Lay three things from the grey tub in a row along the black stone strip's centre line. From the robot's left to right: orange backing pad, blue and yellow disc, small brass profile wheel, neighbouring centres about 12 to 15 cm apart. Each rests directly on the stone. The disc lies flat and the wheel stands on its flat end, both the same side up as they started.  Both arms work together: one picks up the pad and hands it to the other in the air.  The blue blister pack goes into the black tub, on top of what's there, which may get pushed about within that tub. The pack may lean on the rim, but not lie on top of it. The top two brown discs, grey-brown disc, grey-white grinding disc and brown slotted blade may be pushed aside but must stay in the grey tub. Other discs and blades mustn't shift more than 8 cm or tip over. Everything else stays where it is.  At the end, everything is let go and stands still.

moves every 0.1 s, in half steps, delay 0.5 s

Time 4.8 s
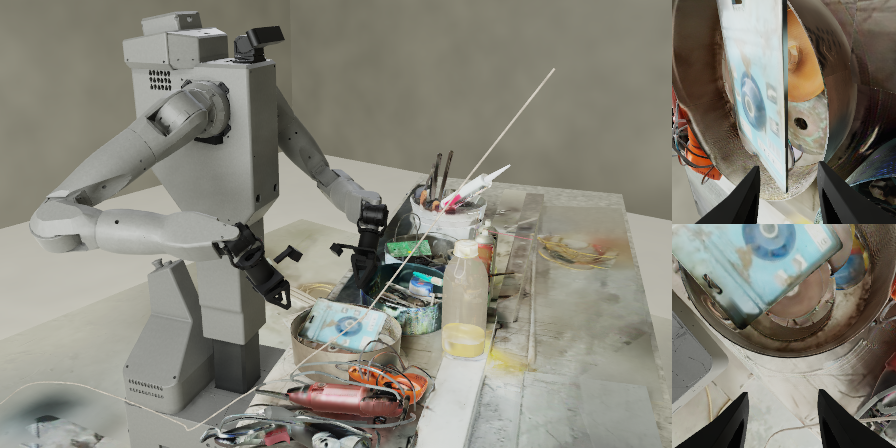C520 R471671596545586524547500412043e340625602 L518685648478577440523564573035e497656783

L500490494
L498492494
L496496495
L497498499
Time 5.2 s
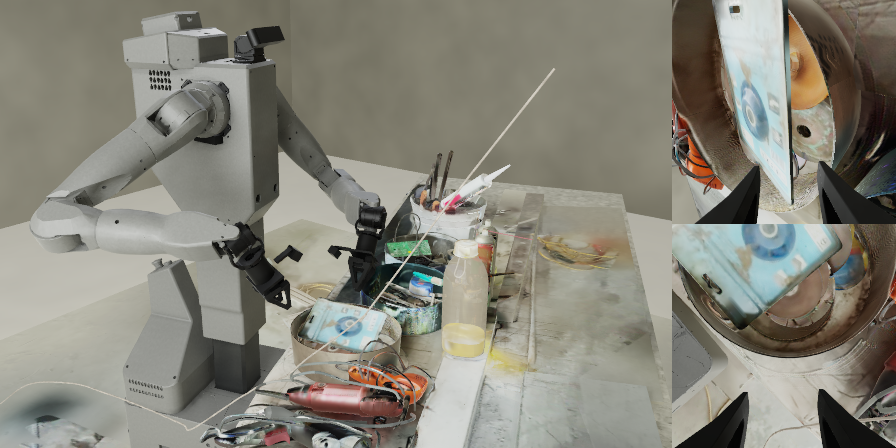C520 R471671596545586524547500412043e340625602 L517686646478578441526563573035e498655782

hold
hold
hold
hold
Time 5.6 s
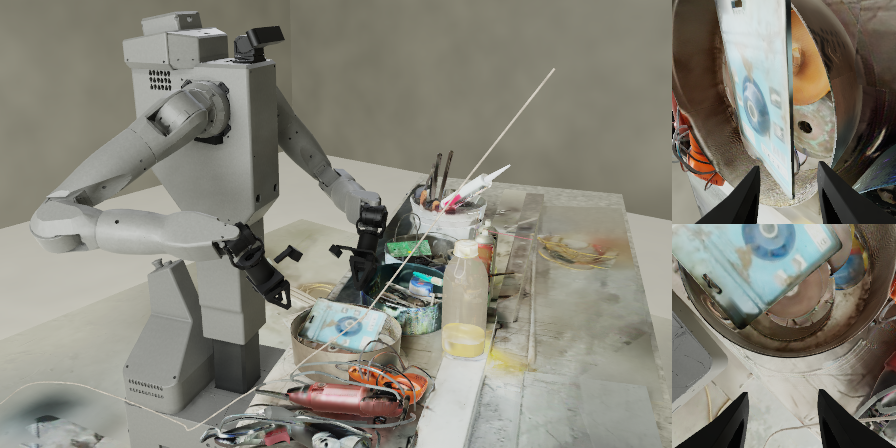C520 R471671596545586524547500412043e340625602 L517685646478577440526564573035e498655782

L496512489
L492526477
L492538473
L485536469
L488530473
L490528478
L492526484e503498486
L494516489e508494493
L495514493
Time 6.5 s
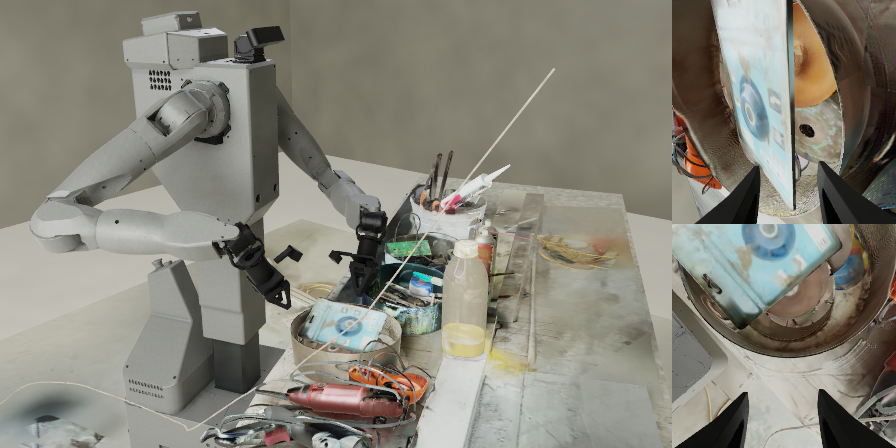C520 R471671596545586524547500412043e340625602 L517689642478577440526564573035e497656779

L505506492
L503510490
L498512490
L498512488
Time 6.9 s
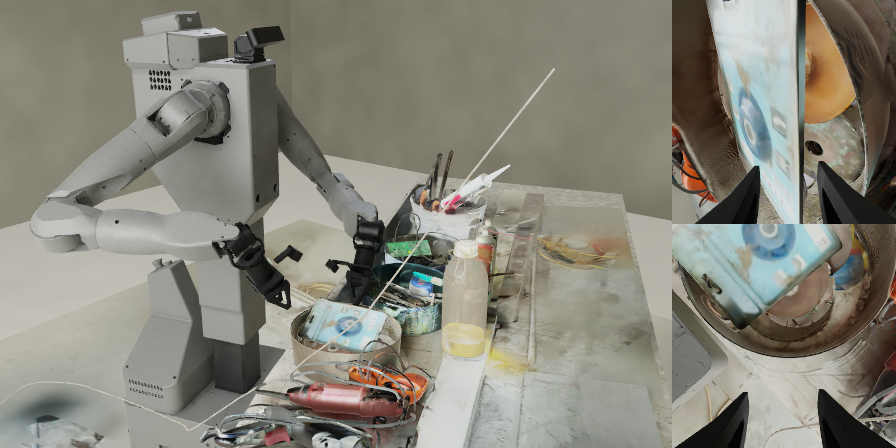C520 R471671596545586524547500412043e340625602 L514695638477577440526564572035e496657775

L497514491
L496510495
L499504498
hold
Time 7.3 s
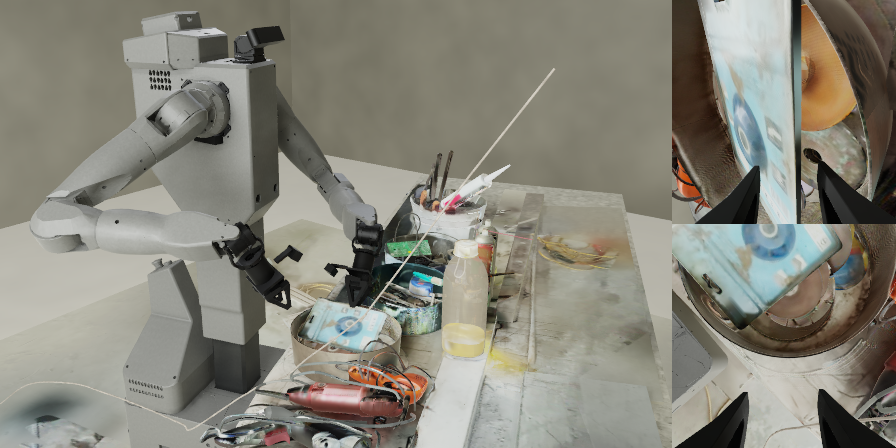C520 R471671596545586524547500412043e340625602 L514697637478577440525564573035e497657774

hold
hold
hold
L501504502502500499475
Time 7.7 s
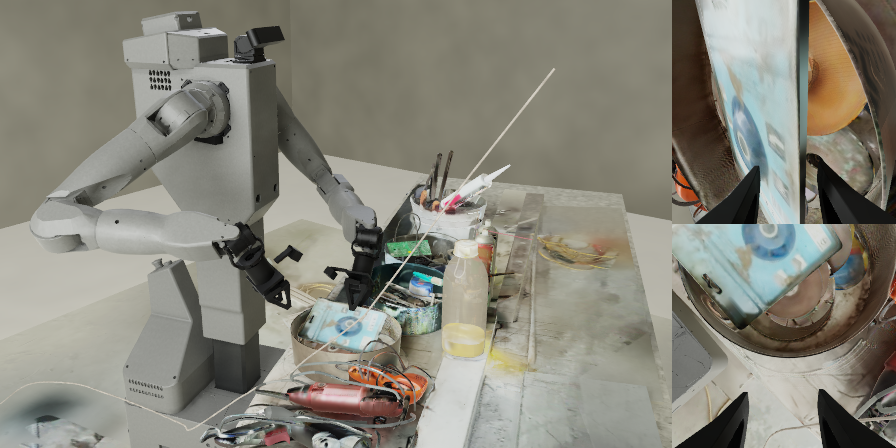C520 R471671596545586524547500412043e340625602 L514698636478577440525564572035e496657773

L501504504502500499475
L501504504500500500486
L501510508502500499495
L500508506502500499495
L499506504502500499495
L499504504502500499505
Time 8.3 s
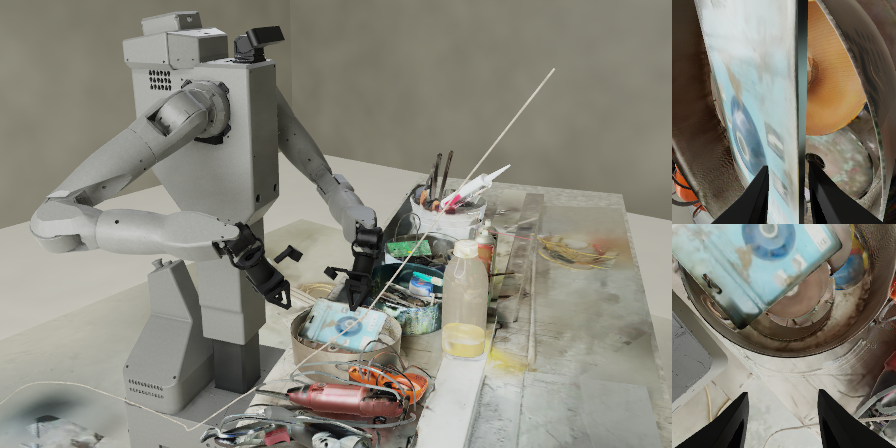C520 R471671596545586524547500412043e340625602 L514698635478576439525565572020e496657773

L499506504
L499506504
L499504504
L501504504
L499504503
L501504502
L501504502
L501504502
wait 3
L501488502500500500490
L500472500
L499460498
L503454497
L505448496
L508442497496500501488
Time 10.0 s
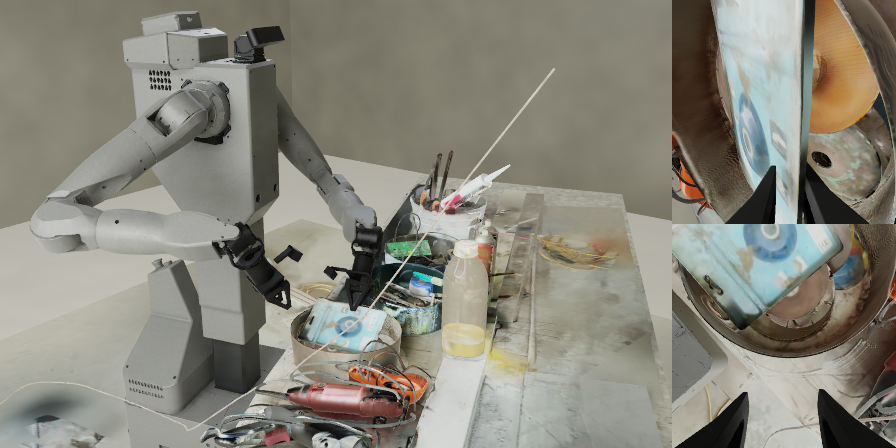C520 R471671596545586524547500412043e340625602 L514697635478576439525565572015e496657772

L509426497488498502489
L512416498482498504491
L512414498481498507493
L509434495483498506495
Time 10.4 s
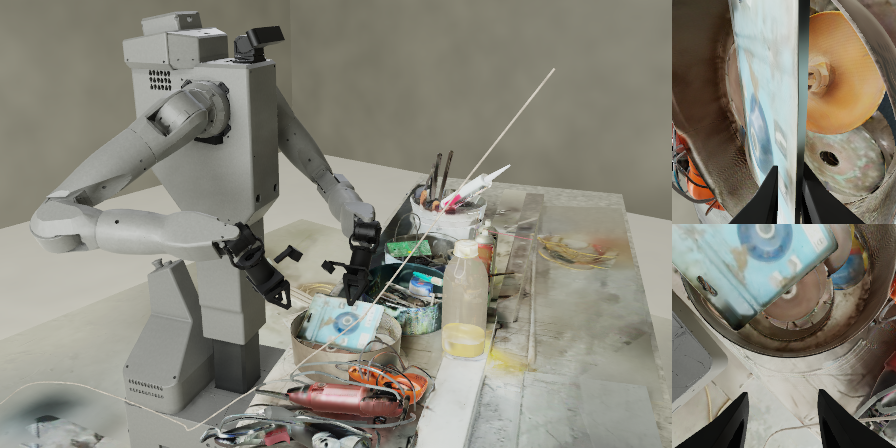C520 R471671596545586524547500412043e340625602 L512692635477577440526564572013e497656773

Re501510508 L504424494477500508495
Re501510508 L506408498472500510495
L506408498474500510495
L526434518479502506495
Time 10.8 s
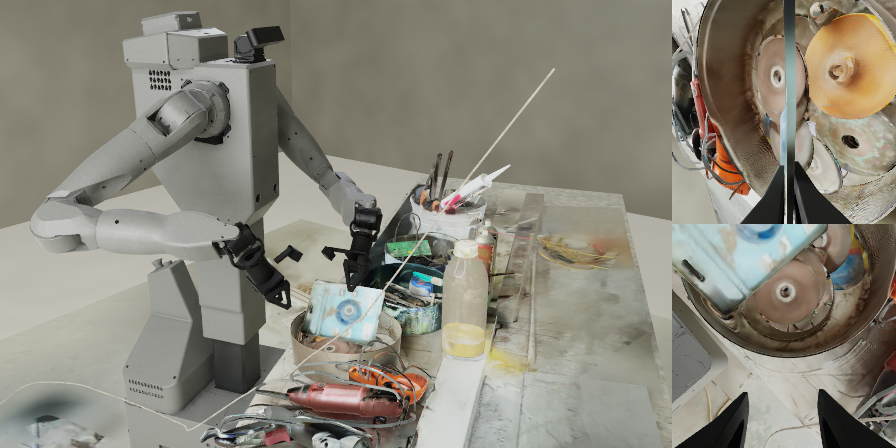C520 R471671596545586524547500412043e340626602 L513682636476574437525567570006e498655774

L541458536483502506495
L544466539485500506495
L553476545489498504495e524472553
L547478542487502505495e526468552
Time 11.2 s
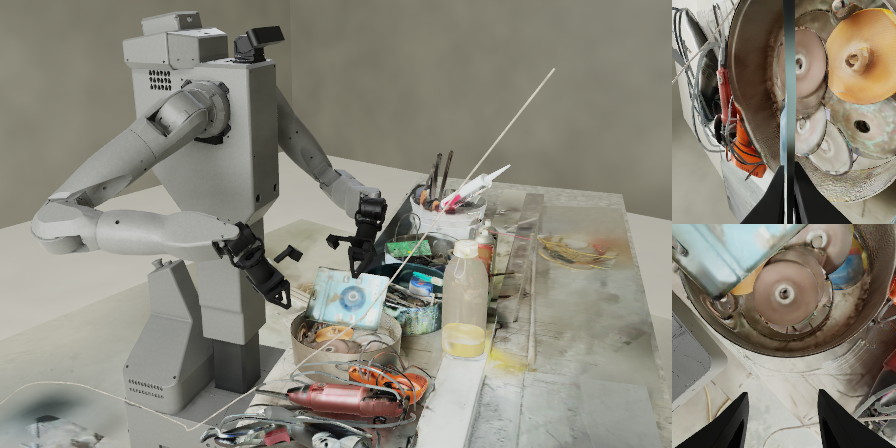C520 R471671596545586524547500412043e340626602 L515672638474567430521574564006e499654779

L551474545485502506495
L543472529486500503495
L540472528487500505495
L538474533485502506495e521468541
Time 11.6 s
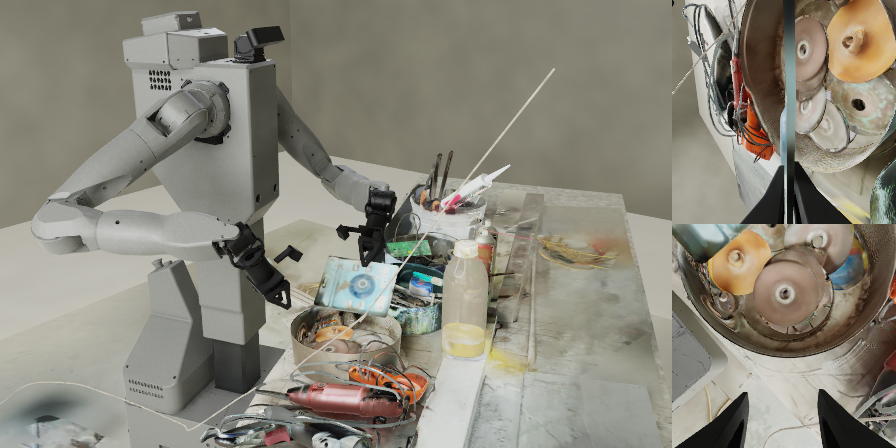C520 R471671596545586524547500412043e340627602 L523669646473563427520578559006e501652786

L546476543483500506495e525460551
L545472535488498502495
L554474538490498502495
L552472536487500505495
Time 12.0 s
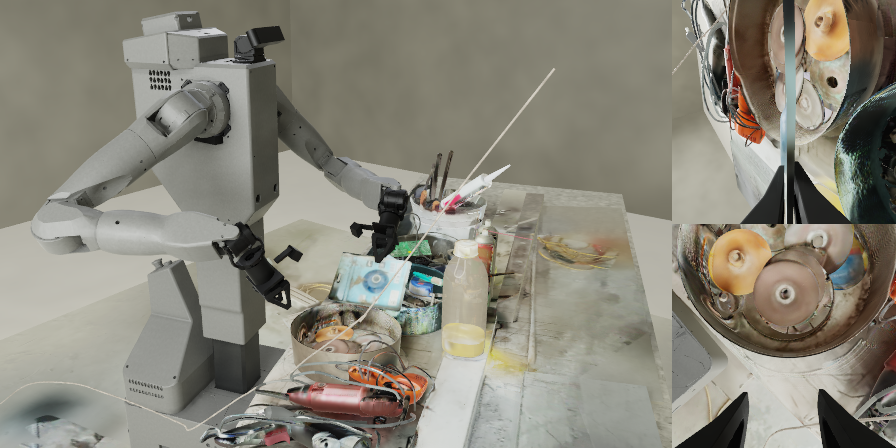C520 R471671596545586524547500412043e340627602 L532670655472560425520580557006e504648795

L545470537483502506495e521462535
Re501510508 L537472527487500505495e527456533
R513510523499500503500e512516504 L547470534488500502495
R528518547497502503500 L559464538484498502495
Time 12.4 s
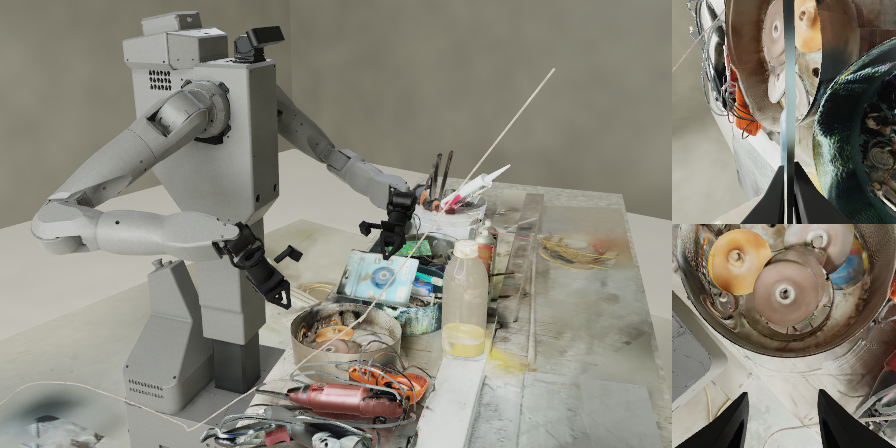C520 R471671596545586524547500412043e340627602 L539672664471558424519582554006e506643803

R537520559497500503500 L560466542482500504495e519464527
R531502538 L536474527487500505495e523460523
R533504533496500501500 L534482522490500502495
R537514542493502505500e538516486 L541476519485500501495
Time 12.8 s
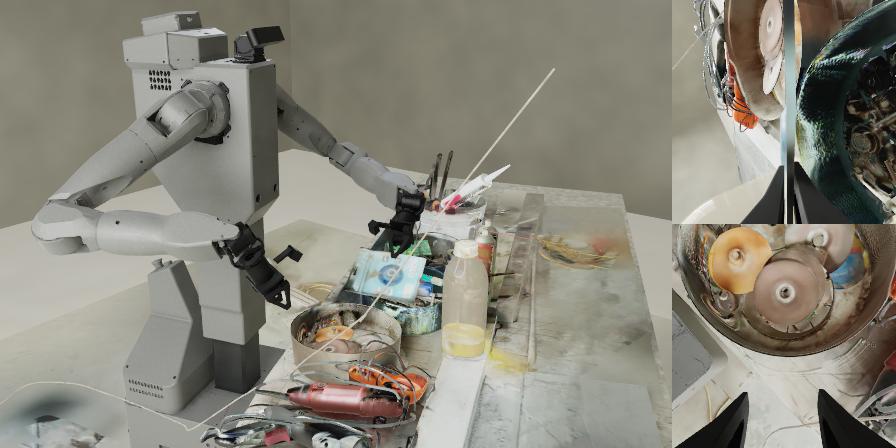C520 R471672596544586524547500412043e341628603 L545673672468554422518584551006e508638808

R541520564496500506500 L545482524484500504495e538440516
R529500538 L530478512490500502495e536442512
R530502529494500502500e549408401 L529472502489498500495
R534514545493500505500 L530472493487498500495
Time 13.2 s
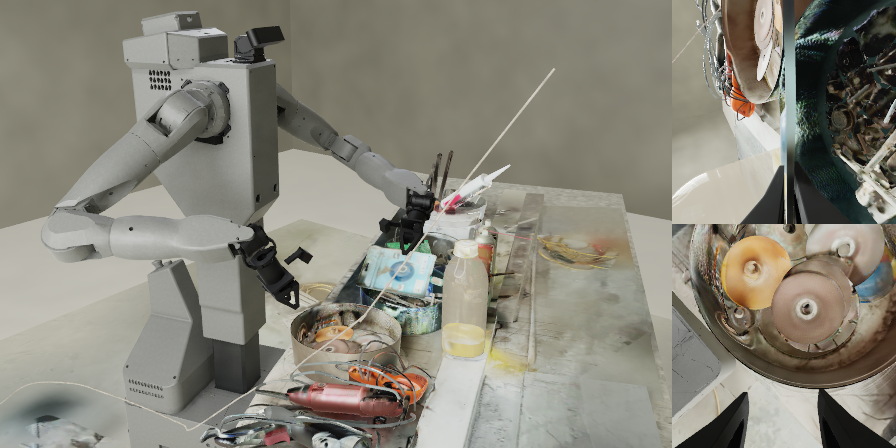C520 R476676606542588523546501411043e346631602 L553675681467551421517586548006e511632813

R539520565495500508500e593422406 L516492492488498502495e514482493
R533508539493500505500e579436426 L500492489491500503495e519474495
R541508542492502503500e590452437 L499488485492502503495
R542514551493502505500e598460443 L514474480487500500495
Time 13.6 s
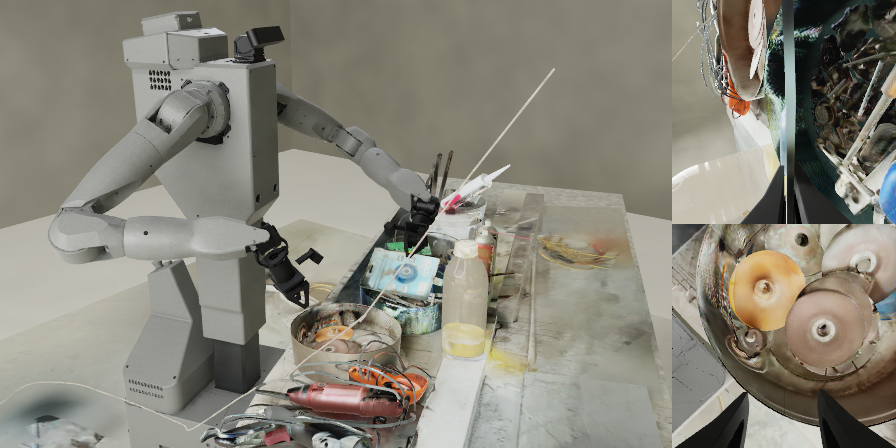C520 R481680615540589521544501410043e352629595 L557679686466549420517587546006e515625816

R543516553493502505500e602466448 L517478477487498500495
R545516554493502505500e606470453 L503490480490498502495e519480489
R541516549491504505500e603470456 L497486480489500504495e522474490
R535512536493504505500e591466458 L504482482490500502495
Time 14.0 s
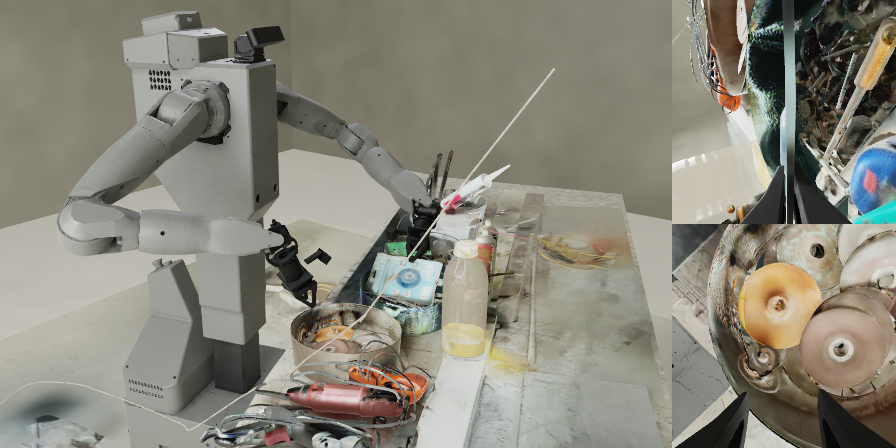C520 R485684623537590521545502411043e361620584 L559684689466550420516587547006e516623816

R529508526493502505500e580462462 L517468477485498501495
R523506515492502503500e570460464 L511472477488498502495
R519502506492502503500e559460468 L500480477489500504495e519478487
R517498500494502502500e549460471 L499484479489500504495e521474488
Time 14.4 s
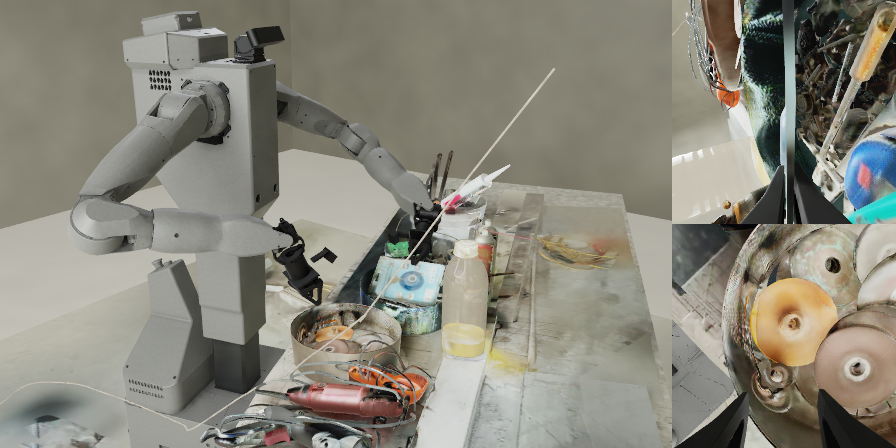C520 R488685629536591521545502411043e369617580 L560688689467549420517587547006e518622815

R516496496e538464475 L508478480490500502495
R514492493e528466479 L516466475487498500495
R514490491e522472484 L510468475487498500495
R513488489 L501470478490500502495
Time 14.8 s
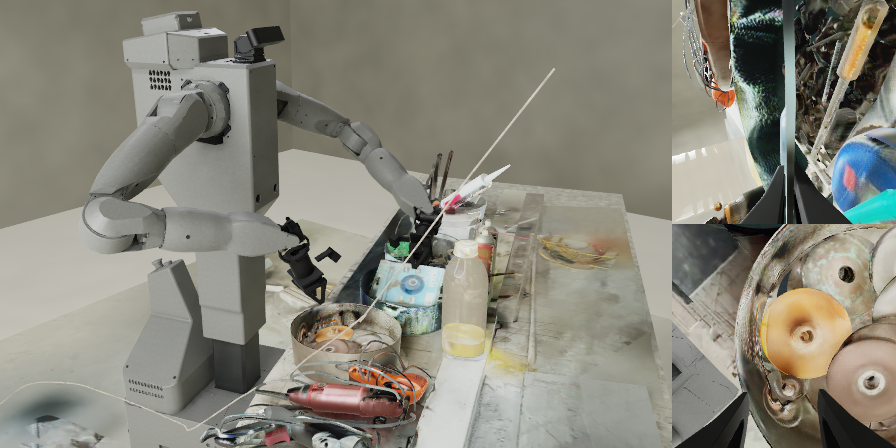C520 R490687633534592520545503411043e375615577 L561690689468549419517587546006e519621814

R513488489 L499468479491500503495e511488494
R506494493 L501466478489500504495e511488494
L504462477488500502495
L505464479490500502495
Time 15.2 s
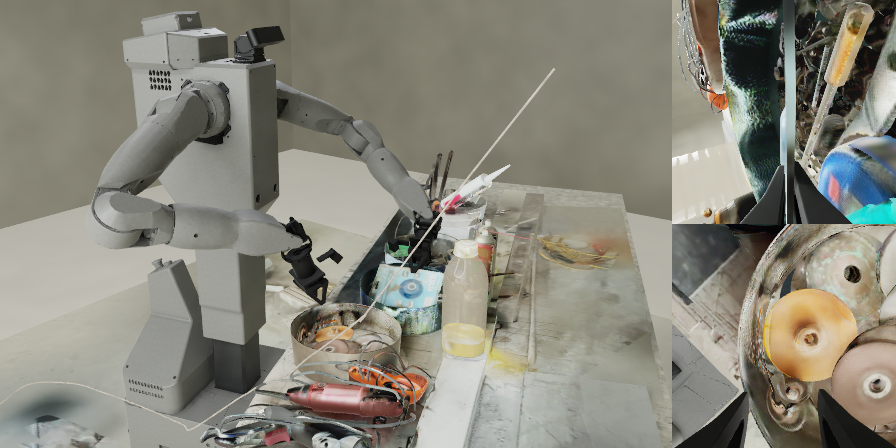C520 R491688635533593519545502411043e380612574 L561693689468549419517587546005e521618812

L503474484492500503495
L500484489
L499492496
hold
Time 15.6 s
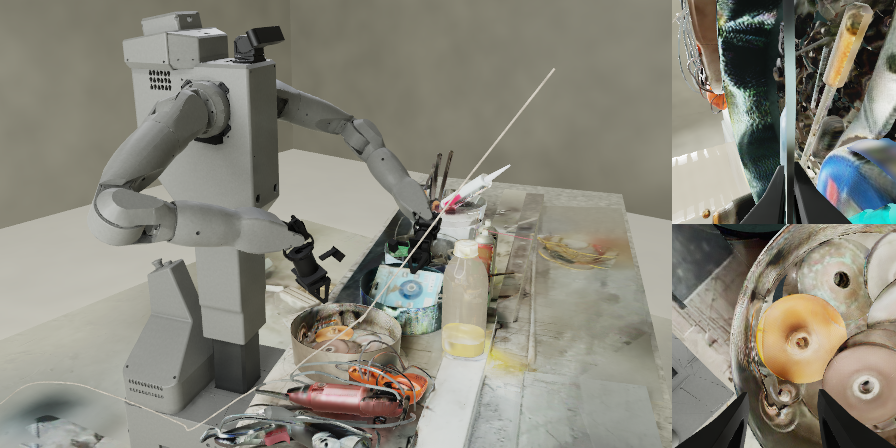C520 R492687633534592518545501410043e382610573 L561693689468549419517587546006e522618812

hold
hold
hold
hold
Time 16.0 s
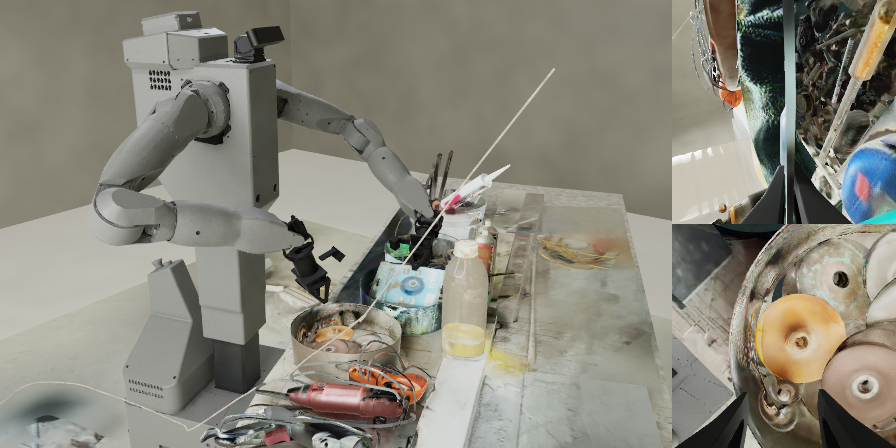C520 R492686633534592518544501410043e382609573 L561690687467545417516589542006e522617811

hold
hold
R509520497499490498500 L499506496506500498495
R519542493500480500500 L497512492511500496495
R517534489498486501500 L498508494509500495495
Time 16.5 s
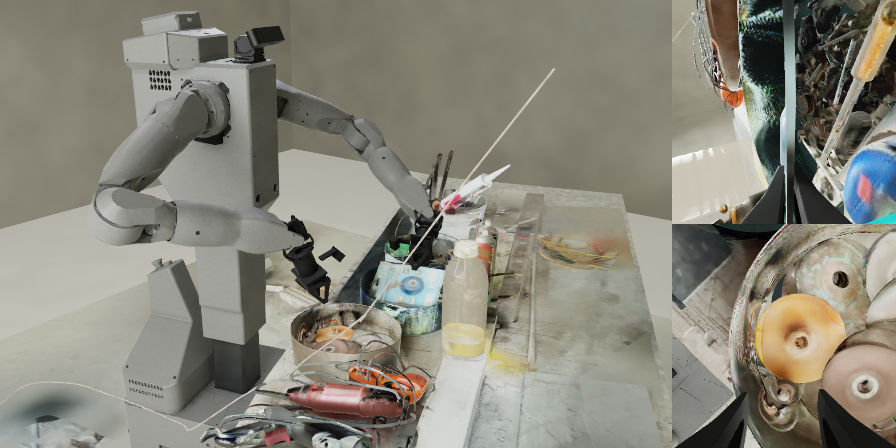C520 R492686633534592518544501410043e382610573 L561690686467545417516589542006e522617811

R527524492499488498500 L498504490507500495495
R524522502501484497500e528502496 L497506492508500497495
R521528494499484498500e531500497 L498510494509500497495
R520514491497490499500 L498506494
R524504491499494496500 L499506496503500497495
R518508496499492496500 L501504496503500497495
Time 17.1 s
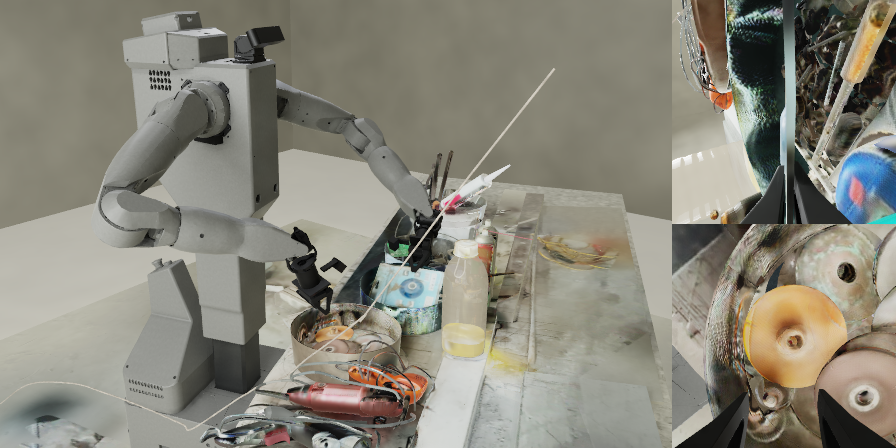C520 R493693631531593520553501415043e384611573 L561691686468550420518587547006e523616811

R510516498500492500500 L499508496506500498495
R506518500501492502500 L499506496506502498495
R512512498500492500500 L499506496506502498495
R514510497499492498500e520496497 L497508499505500496495
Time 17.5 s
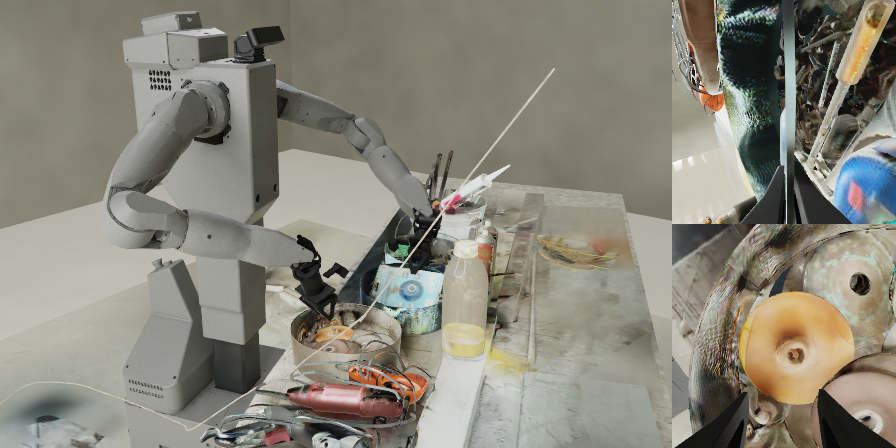C520 R496698631530593523560501420043e388611573 L560692685469554422519584551006e523616810

R512512498499494498500e519494495 L497510499505500496495
R512502498 L499510503
R514494497 L501508504
R506496500 L501508504
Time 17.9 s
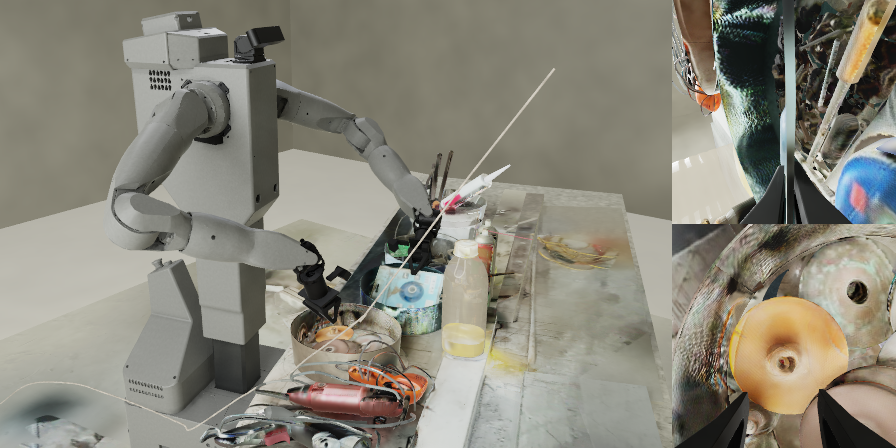C520 R498700630529593525564501423043e390612573 L561693684469556423519583552006e524616809

L501508504
L501508504
L499508504
L499506504
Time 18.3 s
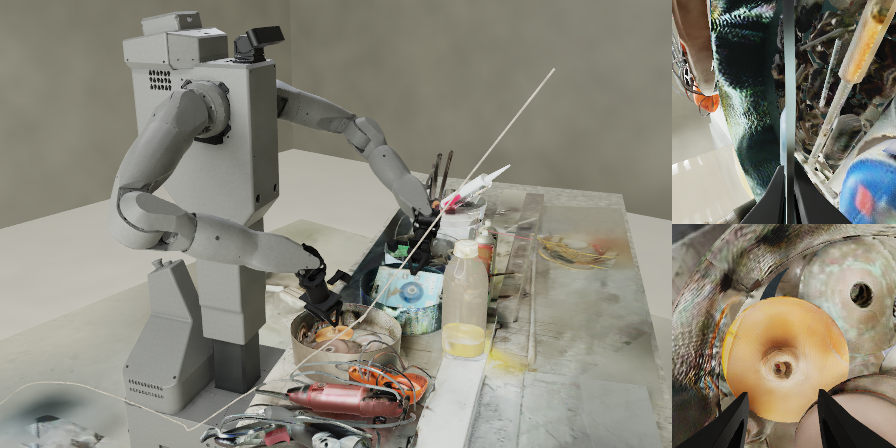C520 R498702630528593525566500425043e392611573 L560693684470557423520582553006e524616809

L499506503
L501504502
L501504502
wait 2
R504510505500500500495 L501502502503500501527
R508520510500500500495 L501502502503500501527
R509526514 L500500500500500500522
R506528517 L499494496
R502522512 L508486521
R500516506 L518478544
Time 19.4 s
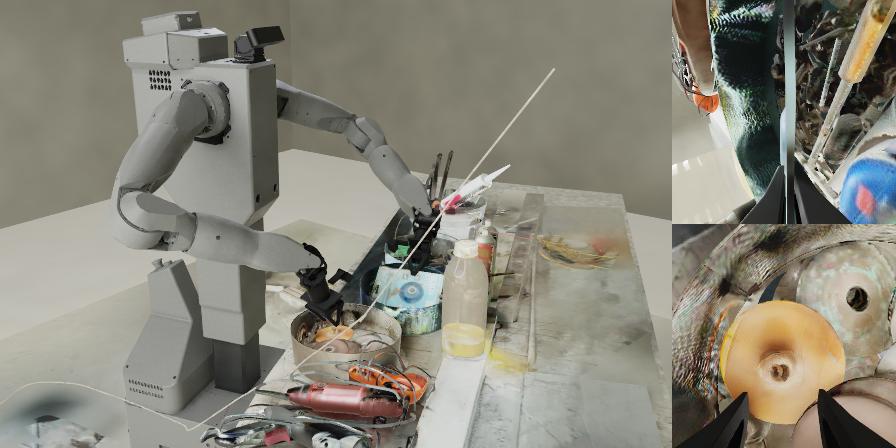C520 R499702630529592525566500425043e393612573 L560693684470557424521582554008e524616809

R503512501 L523458551
R502512499 L533450554
R501510502e511494496 L523458534
R499506503e511490496 L511466517
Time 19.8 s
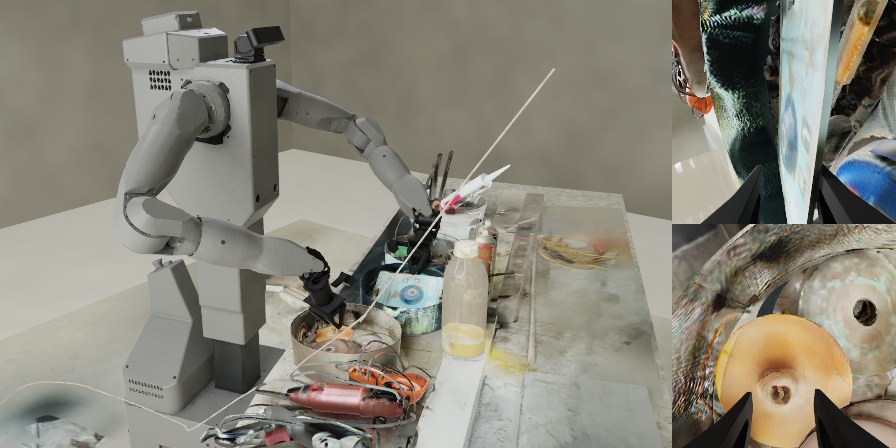C520 R501706632529592526567500425039e395615574 L560694684470558425521581555031e524615810

R504500499 L501472508
R512492493 L493470505
R505498496 L501476508
R499502498 L503480509
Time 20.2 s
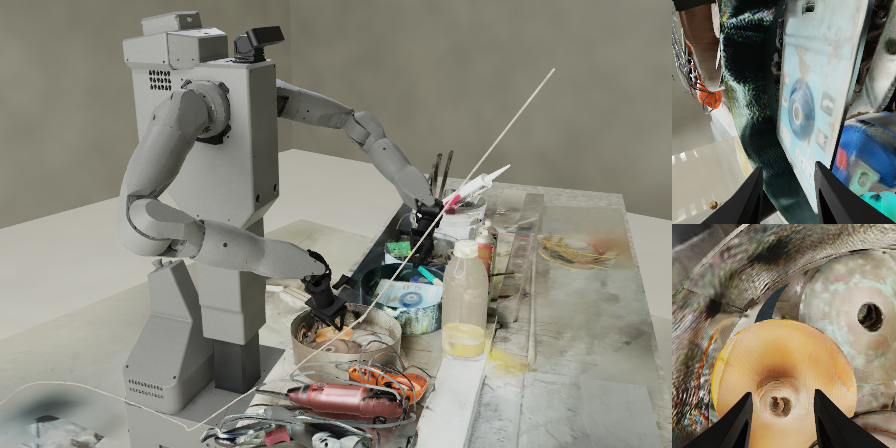C520 R501708633529592526567500426039e396616575 L564686692470557424521582553031e523611815

R499504498 L506484511
L503488509
L500488506
R501502502e509492497 L502488506
